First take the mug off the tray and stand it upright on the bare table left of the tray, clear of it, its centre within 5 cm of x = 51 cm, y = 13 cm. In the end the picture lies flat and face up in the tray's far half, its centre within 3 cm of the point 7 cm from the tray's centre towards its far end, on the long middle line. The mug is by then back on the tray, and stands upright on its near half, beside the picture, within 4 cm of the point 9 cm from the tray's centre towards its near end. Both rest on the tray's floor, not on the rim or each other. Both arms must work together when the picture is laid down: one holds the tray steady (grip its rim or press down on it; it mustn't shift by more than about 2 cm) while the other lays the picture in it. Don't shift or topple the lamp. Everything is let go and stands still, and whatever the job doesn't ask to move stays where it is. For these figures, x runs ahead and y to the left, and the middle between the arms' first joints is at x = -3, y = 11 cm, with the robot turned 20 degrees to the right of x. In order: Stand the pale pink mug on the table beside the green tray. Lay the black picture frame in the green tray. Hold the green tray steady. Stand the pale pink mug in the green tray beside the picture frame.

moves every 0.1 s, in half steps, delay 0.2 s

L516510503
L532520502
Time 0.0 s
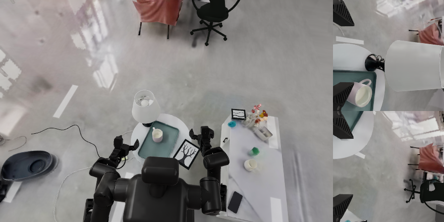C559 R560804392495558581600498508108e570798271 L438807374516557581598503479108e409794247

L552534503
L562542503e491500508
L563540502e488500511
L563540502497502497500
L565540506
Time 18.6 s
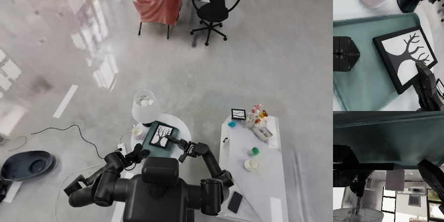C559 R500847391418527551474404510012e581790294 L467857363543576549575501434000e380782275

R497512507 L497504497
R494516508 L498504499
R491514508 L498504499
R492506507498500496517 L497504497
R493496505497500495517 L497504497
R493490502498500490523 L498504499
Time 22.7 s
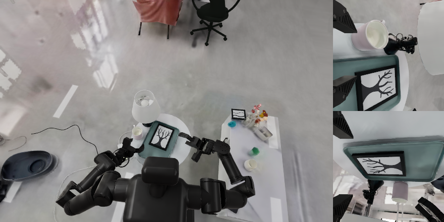C559 R526831384432556547447418521108e603778282 L447835376529566569591502459092e377777264

L485492519508484496509
L487494516507486495506
L491494511505490497500
L491494511505492497500
L497494507504494498500
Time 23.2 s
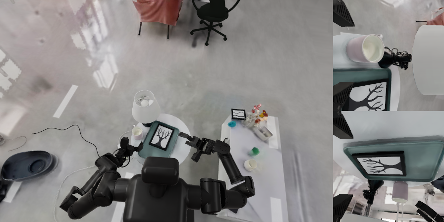C559 R526831384432556547447418521108e603778282 L442834381520561577596502473107e382781260

L495496506503494497500
L495492509505492497500
L492492509505492497500
L499494504
L502496501
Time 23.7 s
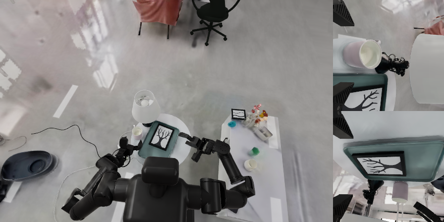C559 R526831384432556547447418521108e603778282 L440834383516558580598501479108e384783258

L502494501
L502494501
L502494501
L502494501
L502494501
L502496501
L502496501
hold
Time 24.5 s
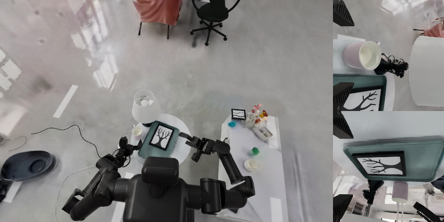C559 R526831384432556547447418521108e603778282 L440834383516558580598501480108e385783258

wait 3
L504514514
L509526528
L510538544
L511540553
L509530540
L508524532
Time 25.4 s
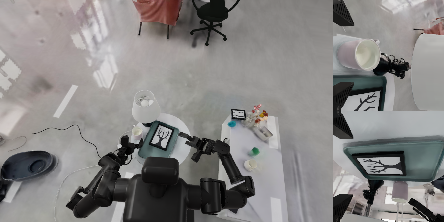C559 R526831384432556547447418521108e603778282 L441839389516558580598500480108e387787263

L508522532
L506522531
L506518528
L503514518
L503510515
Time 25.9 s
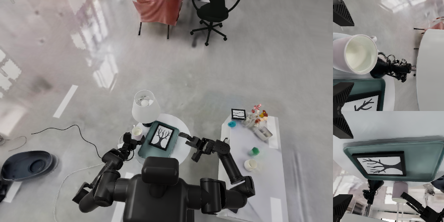C559 R526831384432556547447418521108e603778282 L443845397516557580598500480108e392791270

L503510513
L504510514
L503510513
L502510514
L503508513
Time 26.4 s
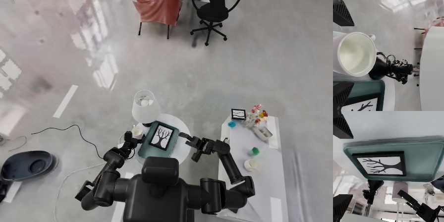C559 R526831384432556547447418521108e603778282 L444847401516557580598500480108e394793273

L502504507500500500460
L503502503500500500460
L502502501500500500460
L499500502500500500471
L499500502500500500482
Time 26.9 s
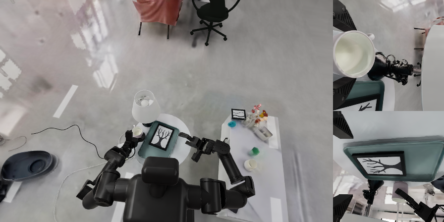C559 R526831384432556547447418521108e603778282 L444848402516557580598500481087e395794274

L500502500500500500482
L500502500500500500482
hold
L500490500
L500478500
L508458493502504501490
L512440489502506501490
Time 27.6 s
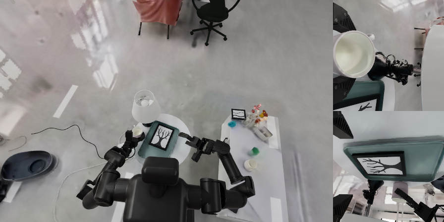C559 R526831384432556547447418521108e603778282 L444848402516558580598500480081e394793274

L529450470503512500490
L542464457503518500490
L540484457501516498490
L542490457501518498490
L547492451503520500490
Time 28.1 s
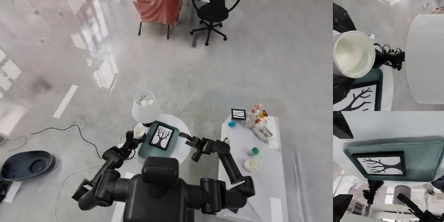C559 R526831384432556547447418521108e603778282 L450839396523558578596500472081e390790272

L551494446502520501490
L554494446500522500490
L555492444501522498490
L551492446501520498490e491490485
L554494443501522498490
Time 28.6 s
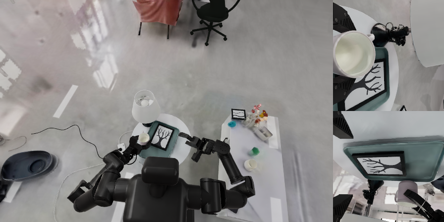C559 R526831384432556547447418521108e603778282 L462839383536558573590501455081e385787269

L554494443500522500490
L552494445500520500490
L546500452501518498490
L540508460501516498490
L531512468501512498490
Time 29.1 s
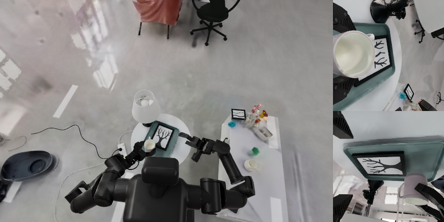C559 R526831384432556547447418521108e603778282 L474839370548558566580501440081e383784267

L517506483500506500490
L508508493
L504514498501502498490
L506516499
L503514500
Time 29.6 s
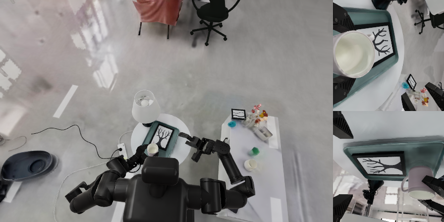C559 R526831384432556547447418521108e603778282 L479842364553558562576500435081e383784267

L506508499
L504502501
L506502502
L505504504
L503506503
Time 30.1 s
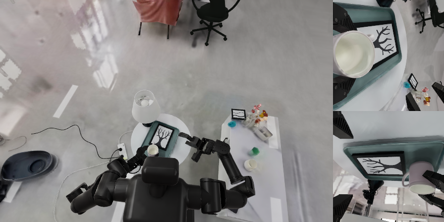C559 R526831384432556547447418521108e603778282 L479846363553558561575500434081e384785267

hold
hold
hold
hold
L500500500500502500528
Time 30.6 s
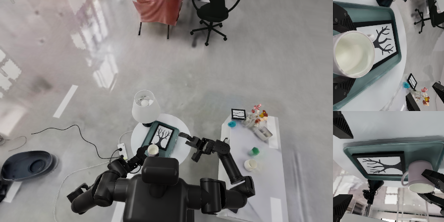C559 R526831384432556547447418521108e603778282 L480847364554557562576500434081e385785267

L500500500500502500528
L498498499502500501525
L495496496502500501514
L484482479
L471470466
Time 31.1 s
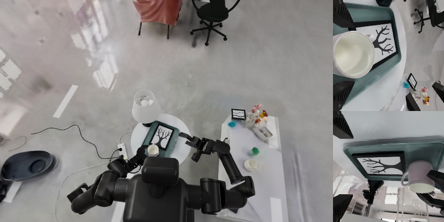C559 R526831384432556547447418521108e603778282 L480847364554557562575501434106e384784266

L461454456
L458444451
L457430448
L456424446
L467436458
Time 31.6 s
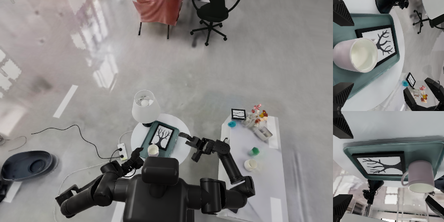C559 R526831384432556547447418521108e603778282 L472837355554557562575501434108e374772262

L475454467
L487478482e491470482
L496492492e500494487
hold
hold
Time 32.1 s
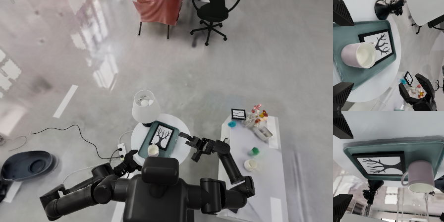C559 R526831384432556547447418521108e603778282 L465825347554557562575501434108e365756259

hold
hold
hold
hold
hold
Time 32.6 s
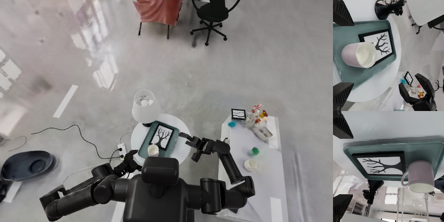C559 R526831384432556547447418521108e603778282 L465825347554557562575501434108e365756259

hold
hold
hold
hold
hold
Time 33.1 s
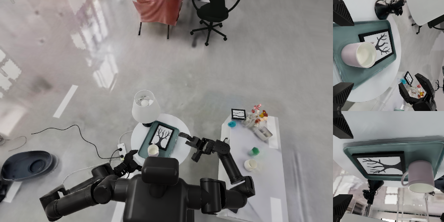C559 R526831384432556547447418521108e603778282 L465825347554557562575501434108e365756259

hold
hold
hold
hold
hold
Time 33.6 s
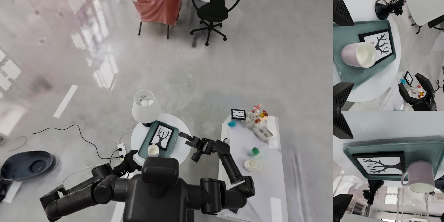C559 R526831384432556547447418521108e603778282 L465825347554557562575501434108e365756259

done
